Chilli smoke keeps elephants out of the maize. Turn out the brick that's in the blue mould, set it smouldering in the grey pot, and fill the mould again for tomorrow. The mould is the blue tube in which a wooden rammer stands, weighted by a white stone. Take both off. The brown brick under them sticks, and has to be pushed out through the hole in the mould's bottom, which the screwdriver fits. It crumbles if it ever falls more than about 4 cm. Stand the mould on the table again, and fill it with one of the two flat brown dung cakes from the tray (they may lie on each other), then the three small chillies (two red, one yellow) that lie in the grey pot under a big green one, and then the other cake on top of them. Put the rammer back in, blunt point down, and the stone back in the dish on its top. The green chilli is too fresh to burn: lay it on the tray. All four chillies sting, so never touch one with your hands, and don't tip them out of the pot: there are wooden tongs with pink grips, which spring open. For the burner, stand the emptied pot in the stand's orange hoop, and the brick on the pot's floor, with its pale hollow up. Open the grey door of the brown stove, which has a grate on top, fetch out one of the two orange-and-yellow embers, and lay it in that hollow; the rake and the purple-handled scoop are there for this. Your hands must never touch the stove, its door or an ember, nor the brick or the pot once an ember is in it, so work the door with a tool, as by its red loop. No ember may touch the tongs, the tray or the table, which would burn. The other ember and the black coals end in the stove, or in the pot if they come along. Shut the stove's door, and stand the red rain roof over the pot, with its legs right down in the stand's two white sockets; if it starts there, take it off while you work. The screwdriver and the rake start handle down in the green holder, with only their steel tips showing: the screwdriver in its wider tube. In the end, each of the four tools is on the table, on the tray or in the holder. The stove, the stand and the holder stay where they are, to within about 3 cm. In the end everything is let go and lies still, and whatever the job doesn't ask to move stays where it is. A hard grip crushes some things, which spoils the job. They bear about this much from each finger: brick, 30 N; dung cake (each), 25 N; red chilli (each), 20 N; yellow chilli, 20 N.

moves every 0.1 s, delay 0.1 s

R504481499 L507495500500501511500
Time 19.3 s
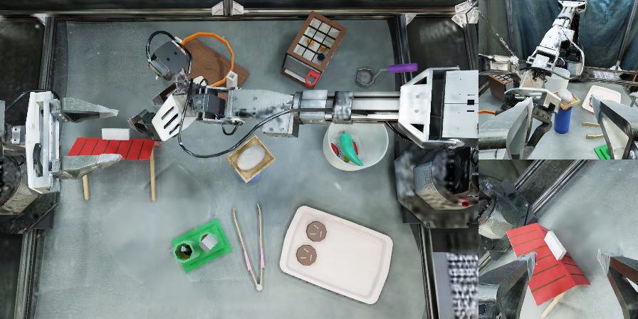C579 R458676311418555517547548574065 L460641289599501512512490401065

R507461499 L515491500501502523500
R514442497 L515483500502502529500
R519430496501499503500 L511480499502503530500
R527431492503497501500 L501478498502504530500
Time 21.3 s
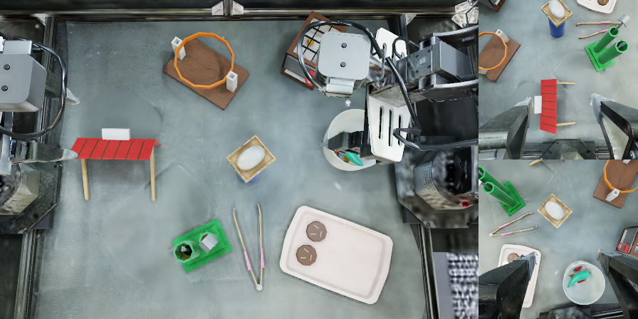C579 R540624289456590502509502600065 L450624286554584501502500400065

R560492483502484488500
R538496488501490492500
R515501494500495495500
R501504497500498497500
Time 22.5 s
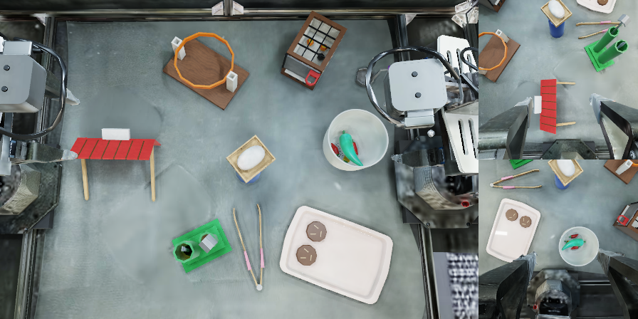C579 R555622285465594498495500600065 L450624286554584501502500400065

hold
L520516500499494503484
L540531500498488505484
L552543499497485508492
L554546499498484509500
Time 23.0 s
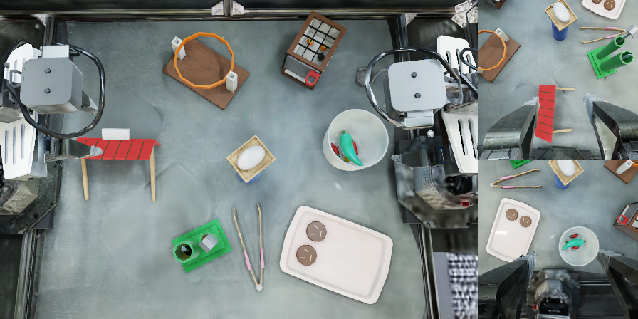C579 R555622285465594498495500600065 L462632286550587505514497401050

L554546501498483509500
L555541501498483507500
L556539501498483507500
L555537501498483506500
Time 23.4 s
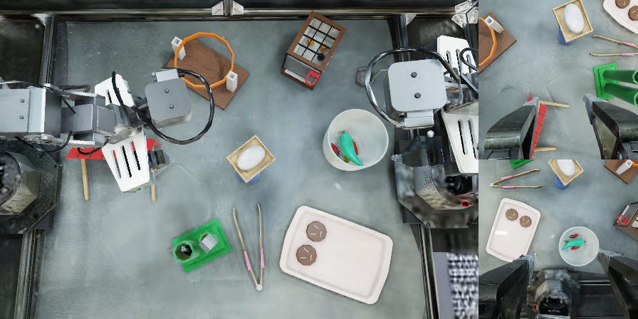C579 R555622285465594498495500600065 L479648286538592510533497406050

L556536501499483506500
L556535501499483506500
L555536501498483506500
L554534500498483506500
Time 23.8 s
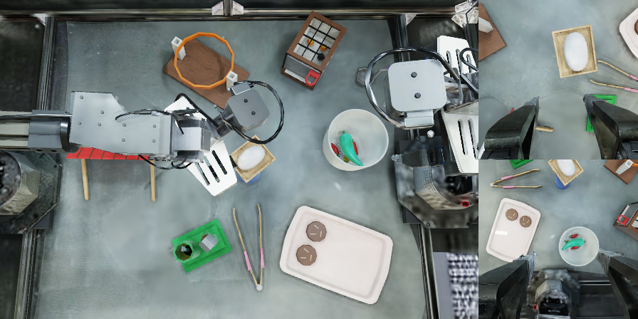C579 R555622285465594498495500600065 L499664286526596514553498415050

L534518501499489503500
L515502502501495500500
L504489503501498498500
L501487502
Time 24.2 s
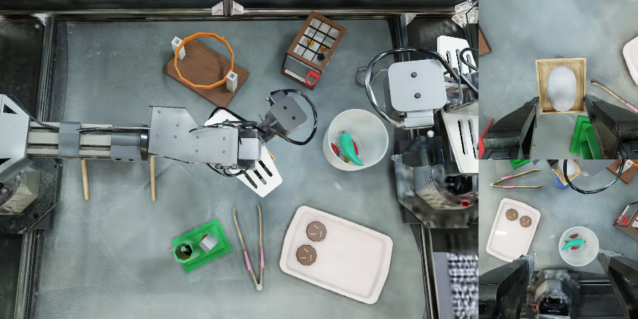C579 R555622285465594498495500600065 L510674286518597515562501421050

L500488501
L500488502
L500489502
L500490501
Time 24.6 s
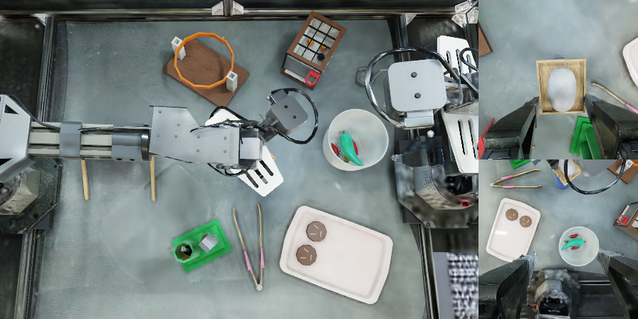C579 R555622285465594498495500600065 L510674287518597516562501422050

L500491500
L500493501
L500496501
L500498500
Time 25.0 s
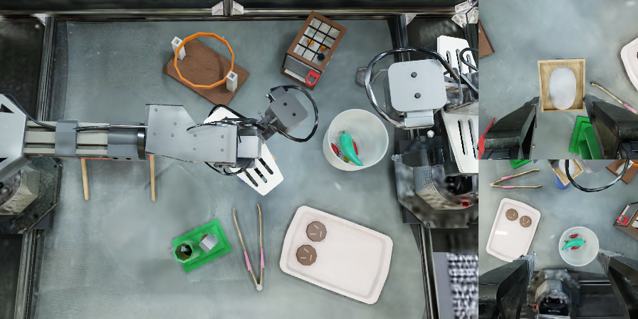C579 R555622285465594498495500600065 L510671287520597516562500422050

hold
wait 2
L500504500500501500500
L501508498500503500500
L501512499500504500500
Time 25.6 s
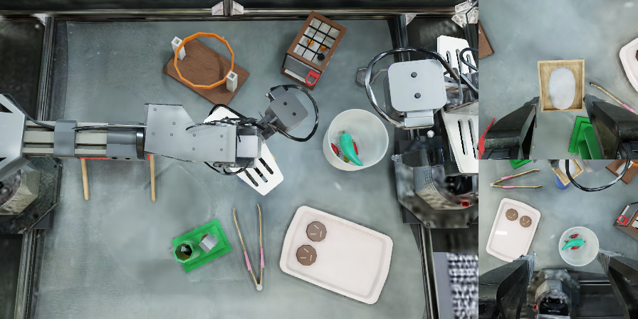C579 R555622285465594498495500600065 L511671287521596516562499422050

L499516499500505501500
L499517500500504502500
L499518500500503502500
L499520501
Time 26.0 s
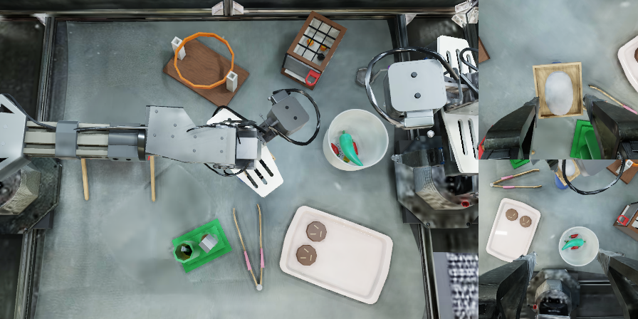C579 R555622285465594498495500600065 L511673287523596515559499419050

L499523501500501503500
L498521502500501503500
L497518502500500504500
L496516501500500504500
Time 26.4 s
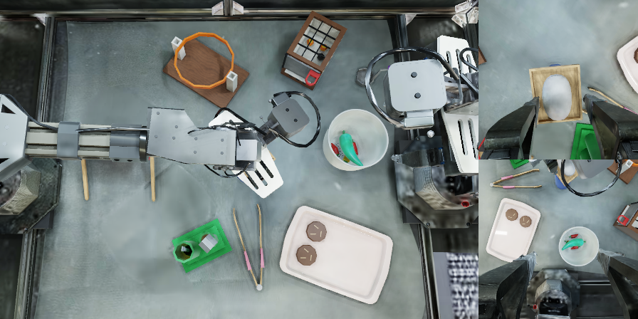C579 R555622285465594498495500600065 L512675286524596515558498419050

L496515501500500504500
L497514501500501503474
L496515501500501504474
L497512501500500503486
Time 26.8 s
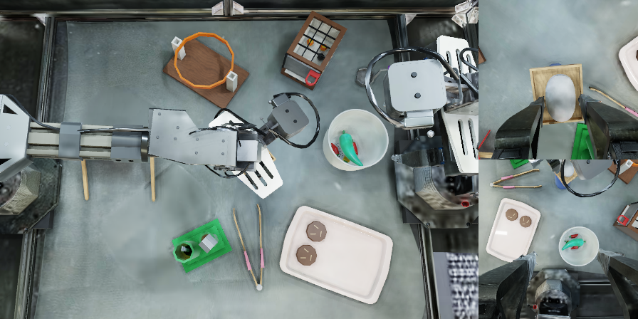C579 R555622285465594498495500600065 L512676286523596515558499419037

L497511501500500503490
L497509501500500502490
L497510501500500502490
L498510500
L497510501
L497510500
L497510500
L497510500
L497510501
L497510501
L497510501
L497510500
L497510501
L497509501
L498509500
L498509500
L497510501
L497510500
L497509501
L496498503499501503490
L494485504499502502490
L487476515500504501490
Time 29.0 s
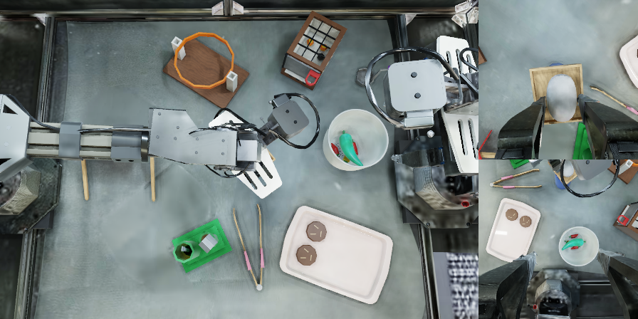C579 R555622285465594498495500600065 L510676287521597514557500418035

L484468524500506499490
L474469538500509497490
L465477548500511496490
L464495548499510496490
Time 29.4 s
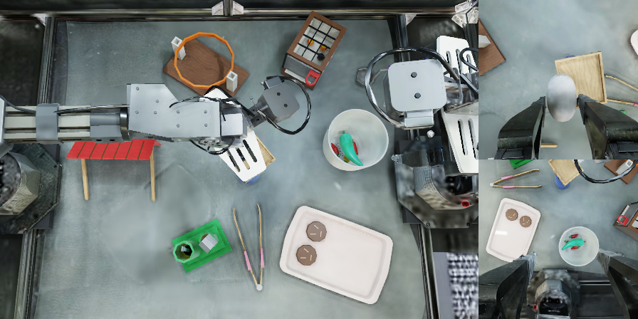C579 R555622285465594498495500600065 L502670297522597512545501411035

L467509544499509496490
L476529529500506497490
L485543518500504498490
L493554507500503498490
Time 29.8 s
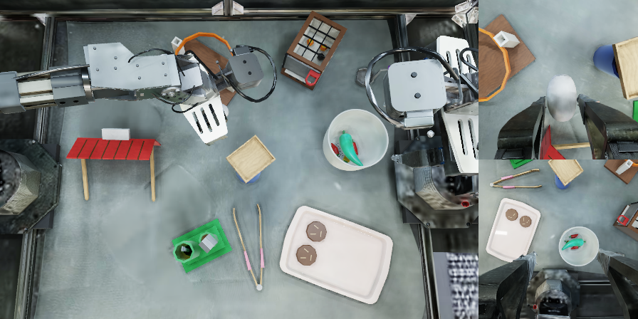C579 R555622285465594498495500600065 L492679310525596510538500407035

L497562503
L498563503
L498558503499501500490
L498544503
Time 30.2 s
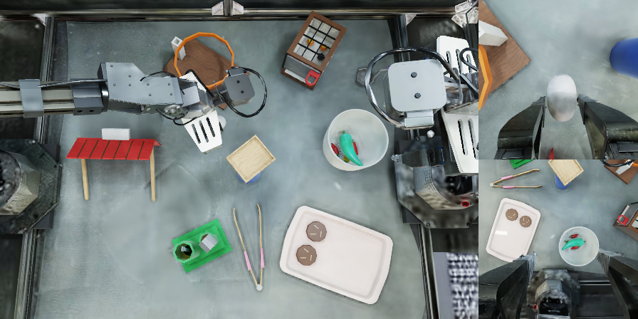C579 R555622285465594498495500600065 L492697310526596509536499407035

L499533503
L499523502
L499517502
L498510502
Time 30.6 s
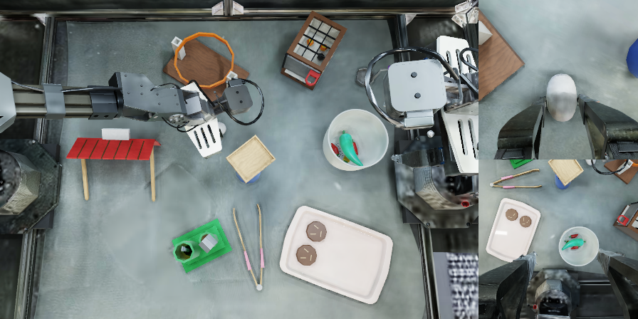C579 R555622285465594498495500600065 L492708310527596508535499406035

L499505502
L498504501
L498503501
L497504502
L498503501
L497504501
L497504501
L497504501
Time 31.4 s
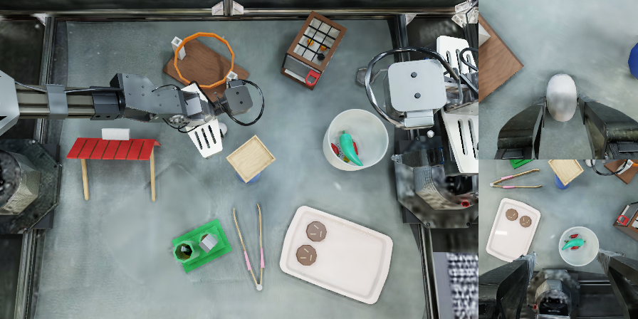C579 R555622285465594498495500600065 L492709310528596509535498406035

L498503501
L497503501
L497504501
L497503501
L497503501500500501517
L497503501500500501517
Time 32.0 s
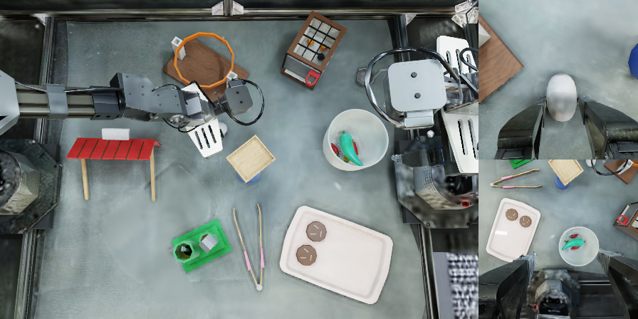C579 R555622285465594498495500600065 L492710310527596508535498406037

L499501501500500500511
L502496500
L503496499
L503496499
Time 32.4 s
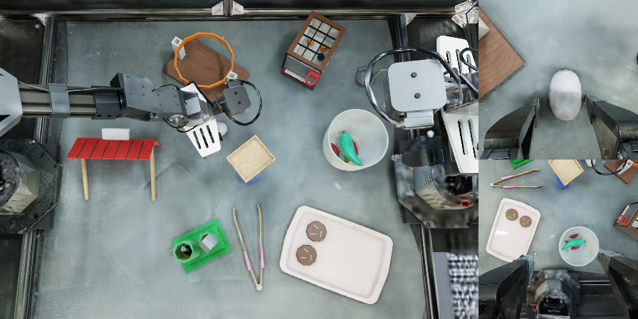C579 R555622285465594498495500600065 L491711311526596508535498406051

L503496499
L503496499
L502497499
L502482499
L502468499
L503453500500500499514
L504446500500499499514
L505438499500499498508
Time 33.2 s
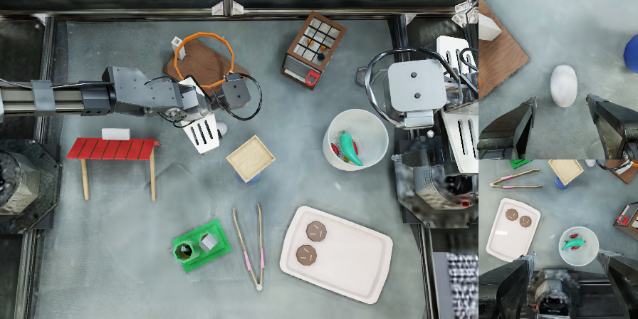C579 R555622285465594498495500600065 L490701311525596508536498407060

L505434498
L506433496499498498500
L507434494498497498500
L513444487496494498500
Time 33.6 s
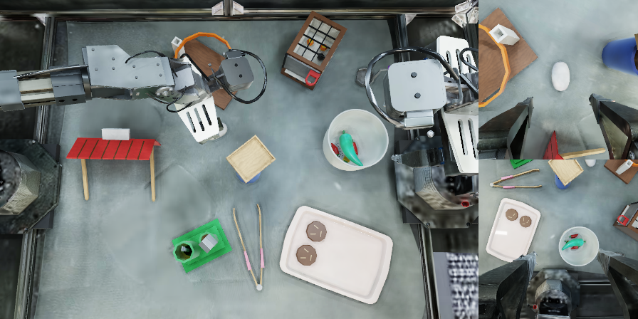C579 R555622285465594498495500600065 L491677310526596508537497407064

L519452481494492497500
L527470471492489496500
L532485465490486495500
L533504464490486496500
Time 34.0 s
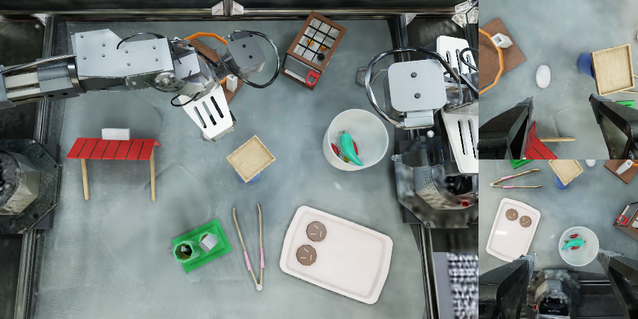C579 R555622285465594498495500600065 L497665304530595504548489413064

L531513467490487496500
L525518474493491497500
L520520481495494498500
L516515485497497499500
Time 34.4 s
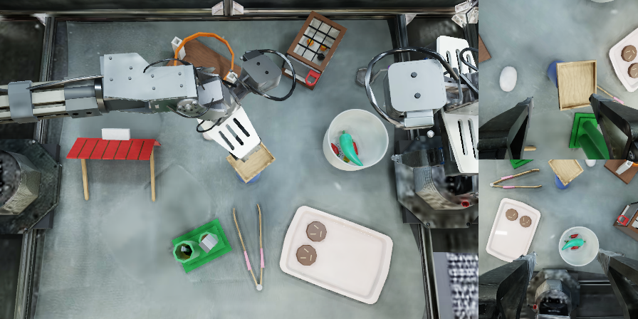C579 R555622285465594498495500600065 L507669293534594498560477423064

L513513486
L509508490
L506503494
L505501498
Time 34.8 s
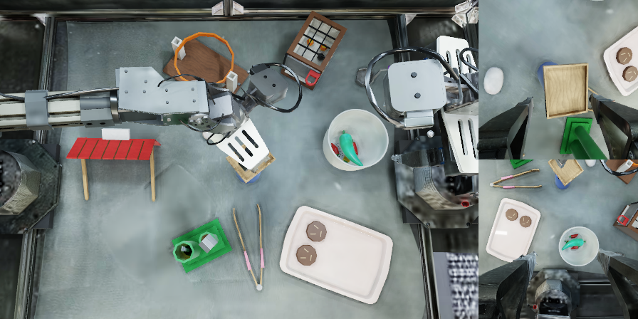C579 R555622285465594498495500600065 L509672290534594497560476424064

L504501499
L504500498
L504500498
L503501499
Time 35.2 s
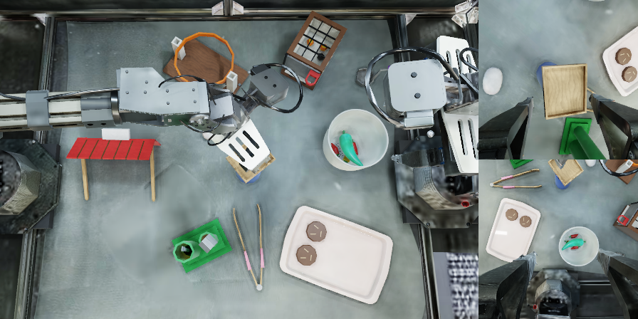C579 R555622285465594498495500600065 L510672290534594497560476424064

L502501499
hold
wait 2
L501504499
L501509499
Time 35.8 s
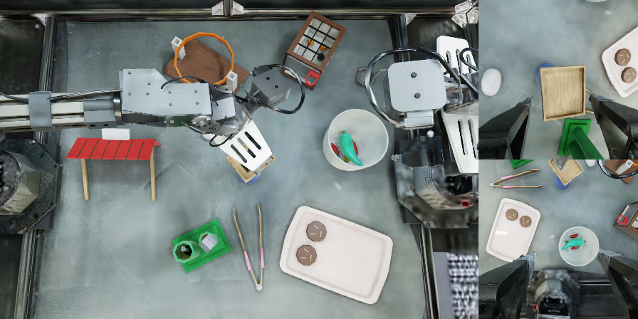C579 R555622285465594498495500600065 L511673290535594497560476424064

L500513499
L499515499
L496518499
L496518499
